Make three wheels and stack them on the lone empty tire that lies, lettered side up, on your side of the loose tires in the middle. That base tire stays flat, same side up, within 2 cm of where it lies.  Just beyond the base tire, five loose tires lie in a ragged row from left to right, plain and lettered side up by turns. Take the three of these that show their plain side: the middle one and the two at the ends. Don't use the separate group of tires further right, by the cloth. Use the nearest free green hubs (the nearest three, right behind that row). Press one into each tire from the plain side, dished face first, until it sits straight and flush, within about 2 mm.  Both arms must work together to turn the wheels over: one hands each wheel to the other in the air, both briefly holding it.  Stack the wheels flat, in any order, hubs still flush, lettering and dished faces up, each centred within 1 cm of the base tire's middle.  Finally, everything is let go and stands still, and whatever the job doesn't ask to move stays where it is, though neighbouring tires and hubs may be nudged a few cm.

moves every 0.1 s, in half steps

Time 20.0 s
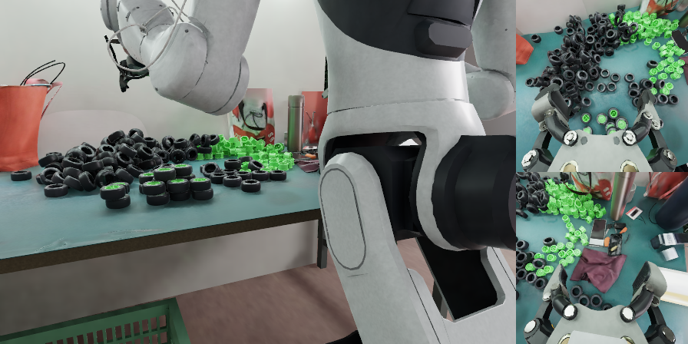C513 R565510546458558570586500551121e628503439 L430502486488556582599500514120e480497375

L510504503498504502500
L518510505494510504500
L543522513487520509491
L559532518481528513491
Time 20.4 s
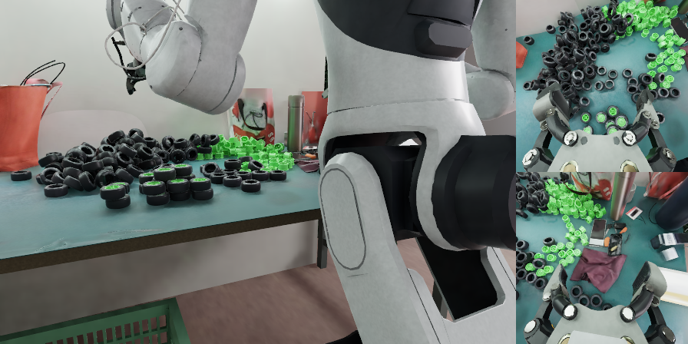C513 R565510546458558570586500551121e628503439 L436505488493561579600505505115e478496376

L582540527477540518484
L592548528473546520489
L596550532473548520484
L596550532473548520489e446480540
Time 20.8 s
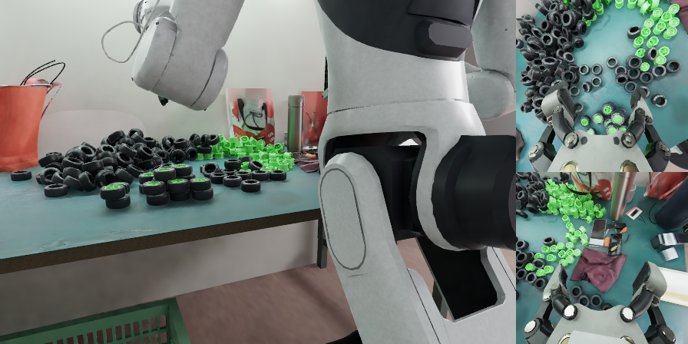C513 R565510546458558570586500551121e628503439 L454515493507575566594516471096e471494381

L596548532471546522484e443476550
L596550530471548522489
L598548532471550522483
L596548534471548520489e472476592
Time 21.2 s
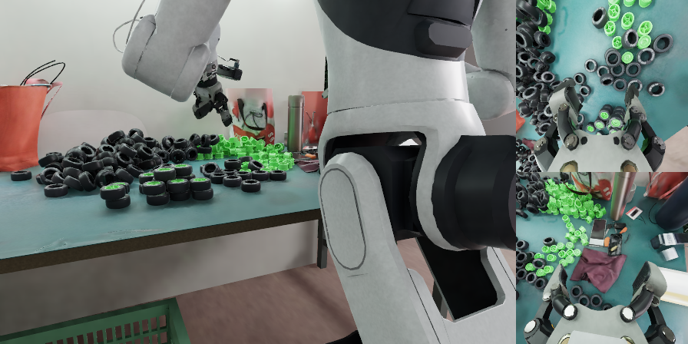C513 R565510546458558570586500551121e628503439 L471525497513587547579520442080e464491392

L601546535473548520484e477470600
L590548530474548524489
L596546532473548522483
L598546534473546520489e524458621
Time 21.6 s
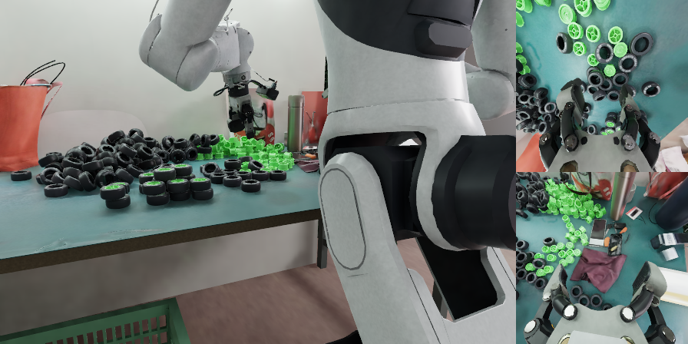C513 R565510546458558570586500551121e628503439 L494537504512597522548513413058e466486415

L594548534473546520484e528444624
L584548533474546524489
L570552527477538520488
L557558520483528513493
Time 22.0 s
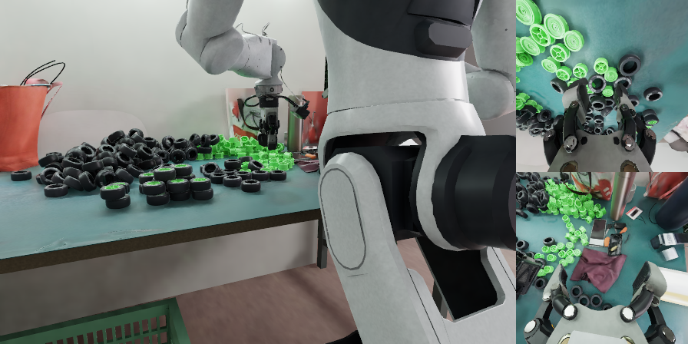C513 R565510546458558570586500551121e628503439 L510547509503600503520502402042e476478435

L525556510491514509500e535470544
L508550501496504502500e508476526
L486532503
L492520501
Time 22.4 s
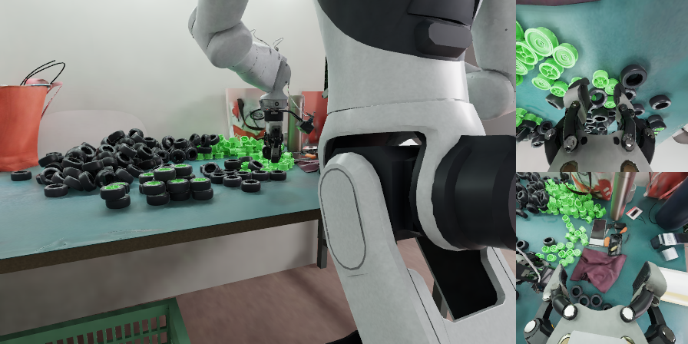C513 R565510546458558570586500551121e628503439 L512556509501600500516499401039e480474440

L500508502
Le495488508
Le494488506
L492498503
